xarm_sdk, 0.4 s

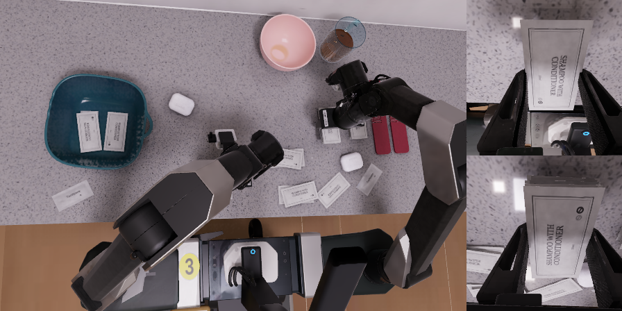R 346 -209 42, 0 0 -100, 7 -100 0, 47. L 206 74 49, -1 0 -100, 6 -100 0, 46. Camera 152 197 857, 14 -18 -97, -2 -98 18
right.set_servo_cartesian([346.4, -208.6, 41.9, 179.8, 0.0, 4.2])
right.set_gripper_position(417)
left.set_servo_cartesian([205.9, 74.4, 49.3, 180.0, 0.8, 3.5])
left.set_gripper_position(411)

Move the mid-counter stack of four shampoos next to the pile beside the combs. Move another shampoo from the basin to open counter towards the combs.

right.set_servo_cartesian([357.7, -227.5, 33.6, 179.9, -0.1, 3.8])
right.set_gripper_position(312)
left.set_servo_cartesian([199.5, 56.6, 31.4, 179.9, 0.3, 4.0])
left.set_gripper_position(183)
